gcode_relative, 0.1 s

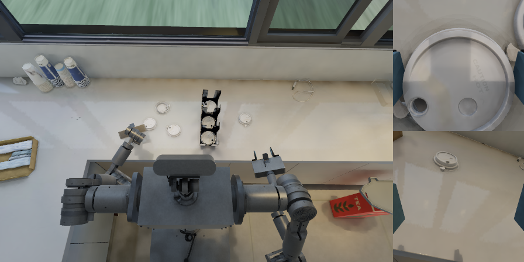R 308 -416 144, 92 -1 -39, 11 -96 28, 82. L 485 350 37, 41 14 -90, 35 -94 1, 78. Camera -125 -20 1248, 46 -2 -89, -1 -100 1

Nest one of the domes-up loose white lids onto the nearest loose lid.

T2 G91 G1 X0.6 Y0.2 Z-1.1 A-0.2 B1.3 C0.3 S69.6
